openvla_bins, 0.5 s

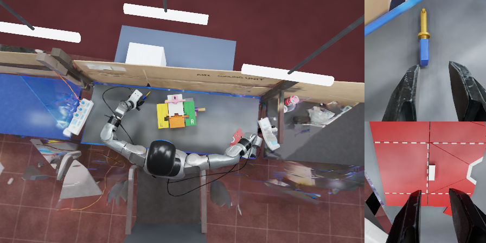R 377 131 1200, -1 16 99, -93 -36 5, 24. L -256 -134 1253, 42 -33 85, 76 63 -13, 25. Camera 1270, 0 -15 -99

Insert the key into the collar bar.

128 128 128 128 128 128 76 125 125 131 130 126 124 81
